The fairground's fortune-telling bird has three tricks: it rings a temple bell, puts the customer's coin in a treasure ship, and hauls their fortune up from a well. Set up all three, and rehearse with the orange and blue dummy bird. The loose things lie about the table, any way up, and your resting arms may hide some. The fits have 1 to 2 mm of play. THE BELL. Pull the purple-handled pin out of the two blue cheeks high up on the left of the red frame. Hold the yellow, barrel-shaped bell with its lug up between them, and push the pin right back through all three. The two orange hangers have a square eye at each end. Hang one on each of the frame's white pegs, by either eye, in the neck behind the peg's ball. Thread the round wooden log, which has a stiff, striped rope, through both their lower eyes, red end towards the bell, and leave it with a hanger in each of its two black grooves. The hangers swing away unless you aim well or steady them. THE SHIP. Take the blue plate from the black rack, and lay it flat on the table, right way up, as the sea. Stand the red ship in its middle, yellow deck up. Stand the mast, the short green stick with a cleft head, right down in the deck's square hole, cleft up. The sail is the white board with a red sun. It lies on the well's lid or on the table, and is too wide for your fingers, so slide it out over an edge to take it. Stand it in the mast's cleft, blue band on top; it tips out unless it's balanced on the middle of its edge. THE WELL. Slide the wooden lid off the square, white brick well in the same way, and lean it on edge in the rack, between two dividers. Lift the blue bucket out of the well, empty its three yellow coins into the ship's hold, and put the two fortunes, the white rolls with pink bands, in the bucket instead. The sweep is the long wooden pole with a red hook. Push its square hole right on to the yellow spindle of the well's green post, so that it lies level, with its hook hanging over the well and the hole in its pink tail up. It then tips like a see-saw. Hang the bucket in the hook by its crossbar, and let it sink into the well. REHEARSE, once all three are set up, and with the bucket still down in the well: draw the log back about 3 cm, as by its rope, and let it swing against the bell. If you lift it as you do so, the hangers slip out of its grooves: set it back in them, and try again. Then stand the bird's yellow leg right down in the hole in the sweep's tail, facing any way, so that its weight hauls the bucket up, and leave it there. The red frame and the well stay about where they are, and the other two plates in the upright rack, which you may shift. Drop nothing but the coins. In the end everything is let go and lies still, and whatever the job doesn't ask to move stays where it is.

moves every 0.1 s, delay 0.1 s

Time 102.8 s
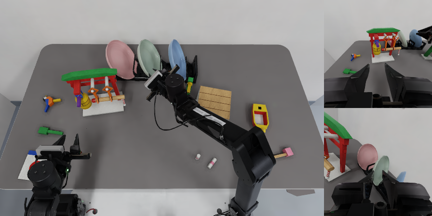C563 R492670375450531580570461559022 L420673310501534594600499500039

R529491521481507525500
R528490518481506525500
R525495516479506524500
R523499515479505524500
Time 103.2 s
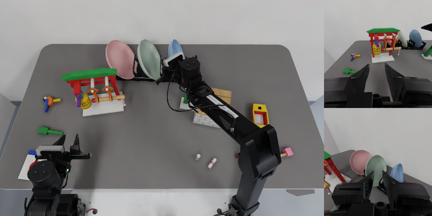C563 R503664384448533579583499556022 L420673310501534594600499500039

R520509515477505522500
R518516516476505521500
R514522515477505519500
R512524514479505517500
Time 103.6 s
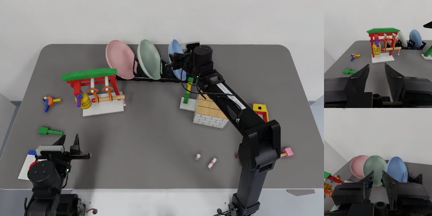C563 R511665391444538573582536544022 L420673310501534594600499500039

R508521510483503513500
R506517507486502510500
R503510503492501505500
R501506501497500502500
